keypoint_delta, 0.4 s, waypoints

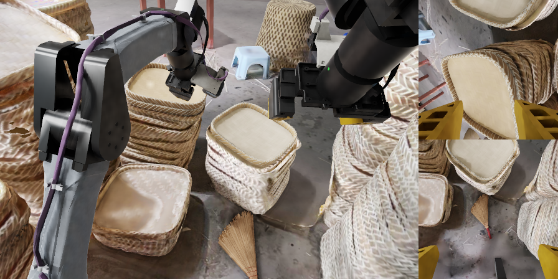R 172 236 323, 2 89 46, 100 0 -5, 93. L -38 358 612, 12 82 56, -36 56 -75, 47. Camera 786, 2 67 74, 100 -4 0

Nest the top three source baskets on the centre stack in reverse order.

R500500500 L435497522478497504453501504
